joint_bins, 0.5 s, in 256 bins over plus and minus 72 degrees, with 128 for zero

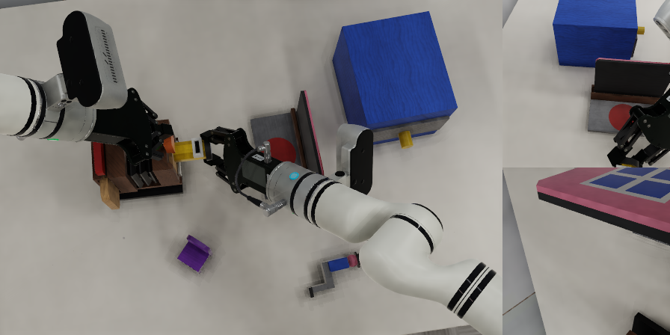R joints 22 121 -123 -70 -143 -20 285, 424 40 78, 58 60 -56, -70 2 -71, 32. L joints -62 -77 148 51 49 57 -103, 428 98 173, 7 -56 -82, -99 -11 -1, 0. Camera 168 24 921, 26 -4 -97, -14 -99 0

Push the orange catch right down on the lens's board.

128 128 128 128 128 128 128 65 128 128 128 128 128 128 128 0
